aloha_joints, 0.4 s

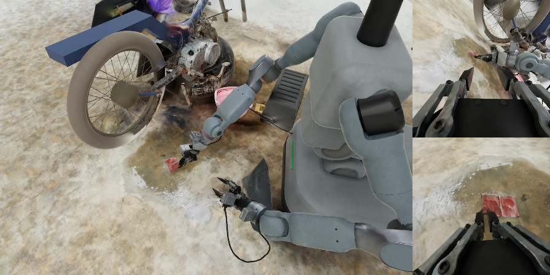R joints -23 80 -52 49 56 -14 8, 573 75 41, 53 41 -74, 62 -79 0, 9. L joints 100 -55 -29 -97 -61 5 28, 355 213 201, 77 -54 -34, -21 -72 66, 52. Camera 304 670 1151, 12 -58 -80, -98 -21 0
[1.740, -0.966, -0.498, -1.689, -1.067, 0.087, 0.483, 0.52, -0.404, 1.402, -0.911, 0.850, 0.972, -0.253, 0.134, 0.09]

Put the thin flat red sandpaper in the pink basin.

[1.740, -0.966, -0.498, -1.689, -1.067, 0.087, 0.483, 0.51, -0.401, 1.401, -0.908, 0.853, 0.974, -0.250, 0.137, 0.00]
